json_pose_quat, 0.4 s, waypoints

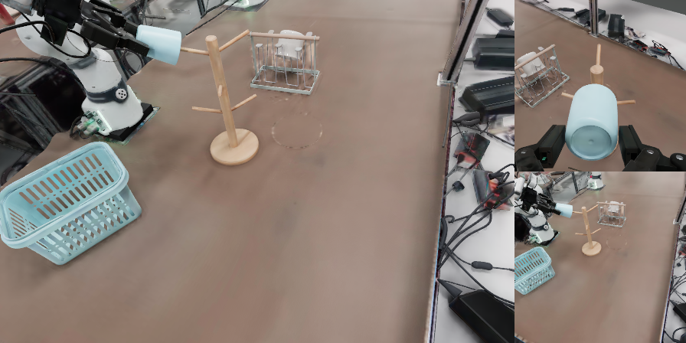R 330 -75 364, 57 48 -67, 64 -76 1, 58. Camera 840 -536 643, -36 56 -75, 90 41 -12
{"arm": {"position": [0.330, -0.075, 0.364], "rotation": [0.136, -0.857, -0.315, -0.384], "gripper": 0.058}}

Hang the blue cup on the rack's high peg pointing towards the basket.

{"arm": {"position": [0.354, -0.060, 0.336], "rotation": [0.136, -0.860, -0.309, -0.382], "gripper": 0.018}}
